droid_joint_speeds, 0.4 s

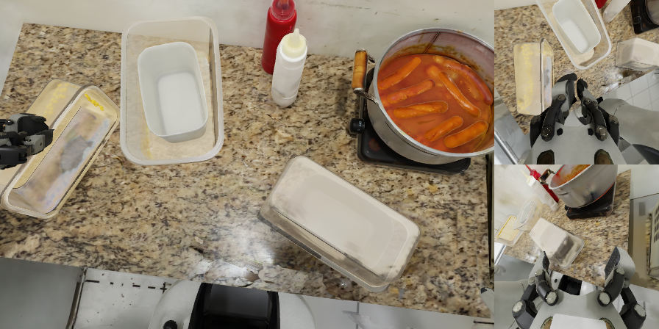R joints -158 -62 163 -129 14 -32 42, 250 -419 166, 83 41 -38, 22 -86 -45, 108. L joints 118 -11 -149 -125 -19 13 -73, 368 309 265, 50 -40 -77, -32 -91 27, 0. Camera 239 -9 771, 24 3 -97, 13 -99 0

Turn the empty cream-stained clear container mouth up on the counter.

[0.09, 0.03, -0.04, -0.01, 0.35, 0.38, 0.32, 0.72, 0.11, 0.52, 0.22, 0.05, -0.46, 0.30, 0.38, 1.00]
